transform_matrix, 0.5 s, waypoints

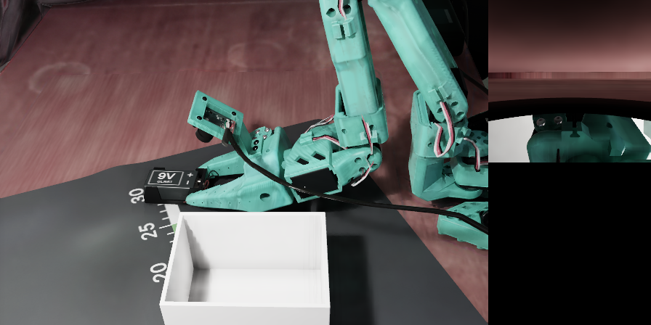R 229 -16 14, 92 -4 -38, 4 100 0, 28. Camera 133 395 370, 10 -78 -62, -99 -8 -7
matrix: -0.378 0.042 0.925 0.229 0.018 0.999 -0.039 -0.016 -0.926 0.002 -0.379 0.014; gripper: 0.028

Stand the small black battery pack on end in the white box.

matrix: -0.569 -0.051 0.820 0.227 -0.150 0.988 -0.043 -0.013 -0.808 -0.147 -0.570 0.066; gripper: 0.010
